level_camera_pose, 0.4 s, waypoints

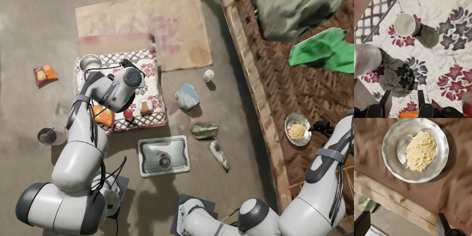R 736 795 38, 0 100 0, 67 0 -74, 85. L -148 1039 303, -27 95 18, 78 33 -53, 36. Camera 1386, 15 98 14, 99 -15 0
R684699259500600500567500426085 L463760326473595518578533447036

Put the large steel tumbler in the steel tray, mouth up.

R684699259500600500567500425086 L446751346467593517581538456035
